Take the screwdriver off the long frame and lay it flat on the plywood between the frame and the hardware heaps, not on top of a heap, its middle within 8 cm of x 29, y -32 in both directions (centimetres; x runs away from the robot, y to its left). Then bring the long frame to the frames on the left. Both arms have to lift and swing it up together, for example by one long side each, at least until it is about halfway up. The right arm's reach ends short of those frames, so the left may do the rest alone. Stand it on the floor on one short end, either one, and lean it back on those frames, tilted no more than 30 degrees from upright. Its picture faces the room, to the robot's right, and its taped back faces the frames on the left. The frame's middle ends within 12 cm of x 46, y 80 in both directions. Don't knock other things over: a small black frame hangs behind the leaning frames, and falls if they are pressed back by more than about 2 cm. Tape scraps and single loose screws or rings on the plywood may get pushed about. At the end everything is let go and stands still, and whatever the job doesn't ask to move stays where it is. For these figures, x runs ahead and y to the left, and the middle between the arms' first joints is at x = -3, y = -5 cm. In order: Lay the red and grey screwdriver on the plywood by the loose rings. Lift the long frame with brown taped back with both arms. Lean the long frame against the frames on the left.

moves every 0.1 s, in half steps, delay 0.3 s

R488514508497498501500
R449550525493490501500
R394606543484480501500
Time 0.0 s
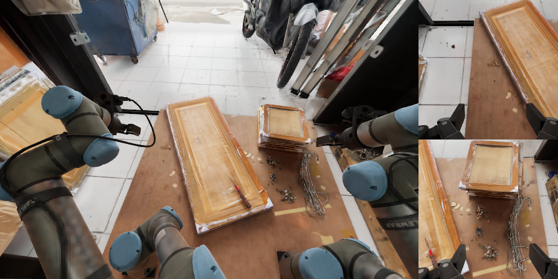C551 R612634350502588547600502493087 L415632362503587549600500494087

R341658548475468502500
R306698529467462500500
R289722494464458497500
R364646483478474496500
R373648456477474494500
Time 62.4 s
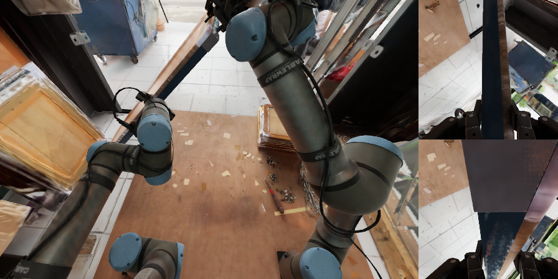C551 R498551413451560564427432507041 L446604381473539588427432508042

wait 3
R500502500502500501540
R500502500502500501540 L498496499
R503498497500500500540 L498496499501500498490
R504492491500500500539 L498494499
R509488485500500500527 L500496500502500496490
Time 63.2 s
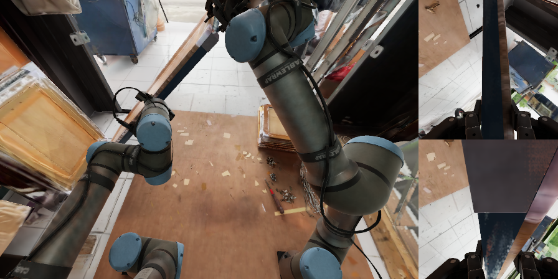C551 R498551413451559564427432507045 L446604381473540588427432508042

R513484482500500500515 L500496500
R516480479
R515480478
R515480476
R515480478
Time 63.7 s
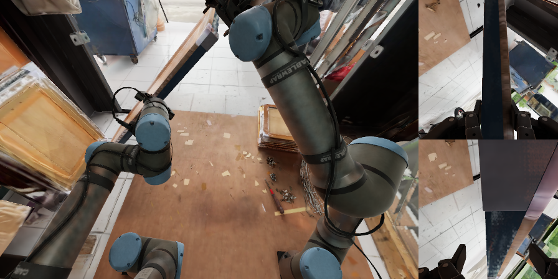C551 R500549411451559564427432507087 L446603380473539588426433507042

R517478477
R515480476
R515480476
R515480478 L495496502501498498490
R516482481 L489490504502498496490
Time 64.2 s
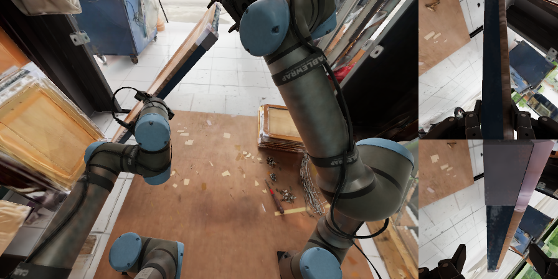C551 R503545406451560564427432507087 L446603380473539588426433507042

R516486481 L482484505502496492490
R513488482500498500500 L479480508502498492490
R511492485 L483484508501498494490
R508496488497498501500 L483482508503498495490
R510496489 L482482509503496495490
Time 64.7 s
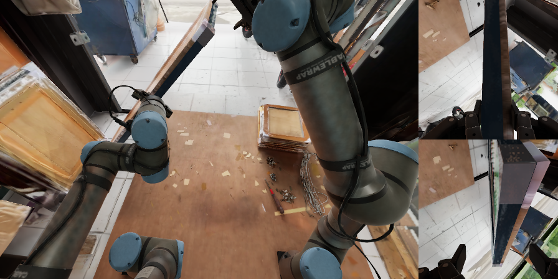C551 R507541402451559564427432507087 L444601381473539588424436506042

R510496487 L477478511503496493490
R510496489498498499500 L482482511501498494490
R510500489 L480482510501498494490
R509500491497498501500 L480484510501498494490
R509502491 L476482513501496494490
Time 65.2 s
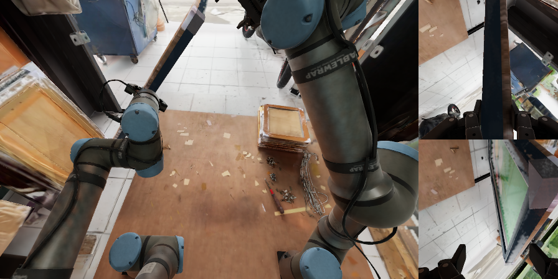C551 R509540399451560563427432507087 L439597383473539588421439503042

R509498491499498502500 L476482513501496494490
R508498493 L478482514500496496490
R508498493497496501500 L478484514500498496490
R509500491 L477486516500498496490
R510500489 L474486514501498494490
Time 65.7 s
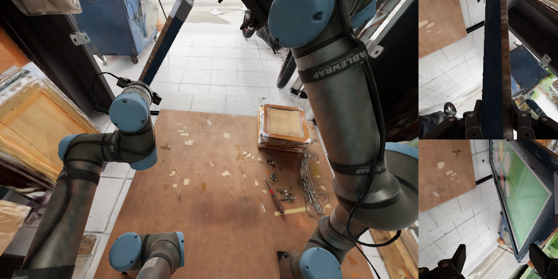C551 R511540397450561561427432507087 L435592386473540588418443501042

R509502491498498499500 L475488515501496494490
R509498491 L476488513501496494490
R509502491497496501500 L475488515
R509504491 L474488514498498495490
R509502491497496501500 L474488514498498495490
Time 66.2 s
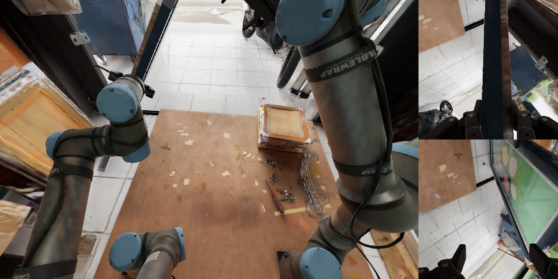C551 R512540395449562560427432507087 L430588388473540588416446499042

R509502491 L474488514499498493490
R509502491496498500500 L475490515
R509504491 L474490514500498496490
R510502492497496501500 L474492512500498496490
R510506492497496501500 L470490512501496494490
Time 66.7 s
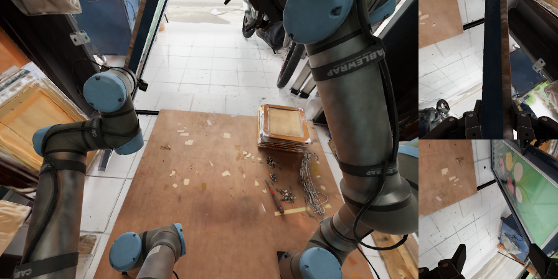C551 R515540393447563557427432507087 L424584391474541587413450497042

R510502492 L472490513499498493490
R509504491497498501500 L472490513498498495490
R509504491496496500500 L473492512498498495490
R509504491 L471492511500498496490
R509504491497496501500 L469492510501496494490
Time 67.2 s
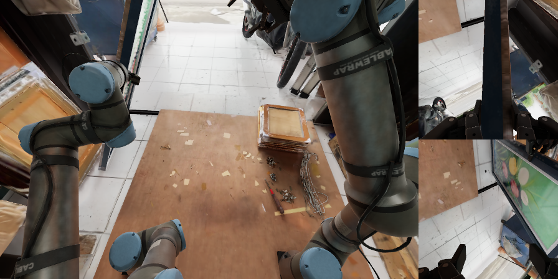C551 R517541391446564554427432507087 L418581394474541587411454495042

R509506491497498501500 L471490511501498494490
R510502492497496501500 L473492510499498493490
R510504492496498500500 L472492507498498495490
R510504492497496501500 L471494506498498495490
R509508491496496500500 L467492505499498493490
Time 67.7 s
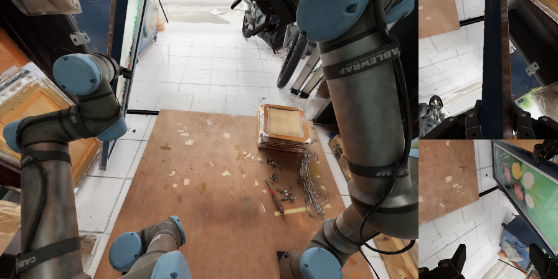C551 R519542390445565551427432507087 L411578395474542587410458493042

R509506491 L467492505499498493490
R509504491497498501500 L471492506499498493490
R509506491497498501500 L471494504501498494490
R510506492497496503500 L468494503501496494490
R510506492496496500500 L469494501501496494490
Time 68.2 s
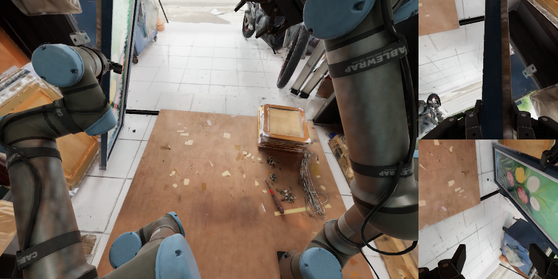C551 R521543388443567548426433507087 L405575396475543587408462492042

R510506492496496500500 L468492503499498493490
R509506491 L469494501499498493490
R508508493497496501500 L469494501499498493490
R509506491497496501500 L470496497501498494490
R510506492495496502500 L468494498501498494490
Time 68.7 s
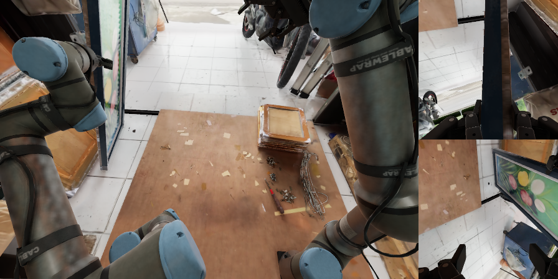C551 R523544386442568545427433507087 L399572396475543587407466490042

R510508492 L469494496501498494490
R510506493497496501500 L470494497499498493490
R508506493497496501500 L469494496501498494490
R508506493 L469494495501498494490
R508508493496498500500 L468494494501498494490
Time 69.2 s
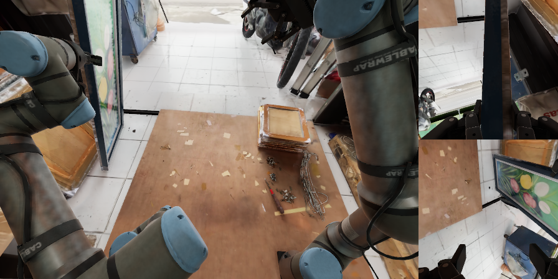C551 R525546384440569541427432508087 L392570395476544586405471488042

R509506491496496500500 L468494494501498494490
R508506493 L469494495501498494490
R507508494497496501500 L470496493501498494490
R507508494 L470496493501498494490
R510506492497496501500 L468496492501498494490
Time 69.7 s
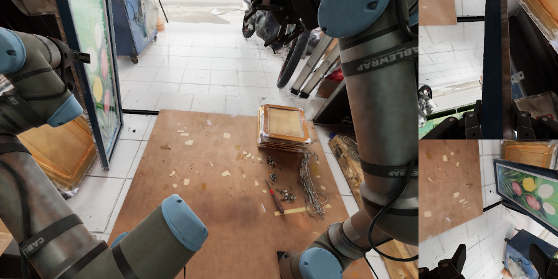C551 R527547383439570538427432508087 L385568394477545586404476486042

R509506491496496500500 L468496492502498492490
R508506493 L470496493501498494490
R507506494497498501500 L470496493501498494490
R507508494497498501500 L470496493501498494490
R508504493497496501500 L467496489502498492490
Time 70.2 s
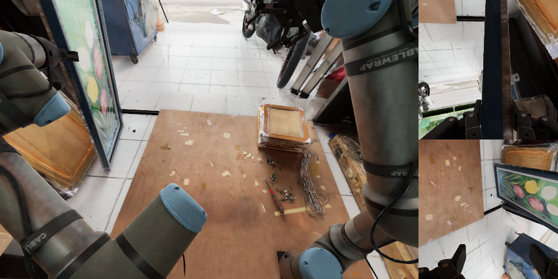C551 R529549381438571534427432507087 L378567392477545586403481484042

R508506493 L469498490502498492490
R507506494497496501500 L471498491501498494490
R507508494 L470498493501498494490
R507506494497496501500 L468498492501498494490
R505508494497498501500 L468498492502496492490
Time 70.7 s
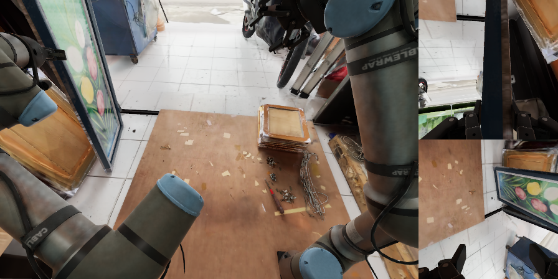C551 R531550380437571532427432507087 L371566389478545586403486482042

R505506494496498500500 L468498492503496493490
R504506495 L470498493503496495490
R506504496497498501500 L468500492501498494490
R506506496 L468500492500498491490
R507506494497496501500 L466500493502496492490
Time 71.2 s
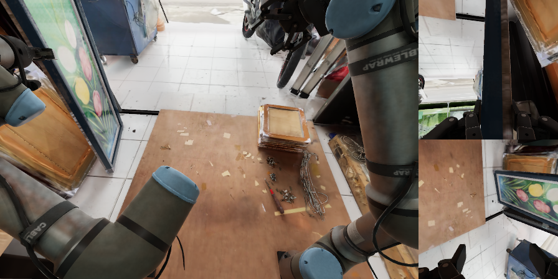C551 R532552379437572529427432508087 L364565387478545586402492480042

R505504494 L468500494502496492490
R504504495 L469500495502496492490
R504506495497498501500 L468500494502496492490
R504504495 L470500497502496492490
R504504495 L468500498502496492490
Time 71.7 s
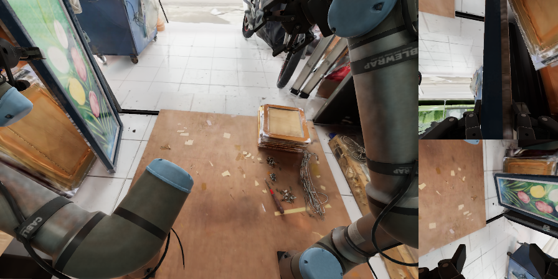C551 R533553378436572526427432507087 L357565385478546586403497477042

R503504497497498501500 L466500497502494492490
R504502495 L468500498502494492490
R503504497 L468498498502494492490
R503504497 L467498500500496491490
R503502497500498500500 L465498499500494491490
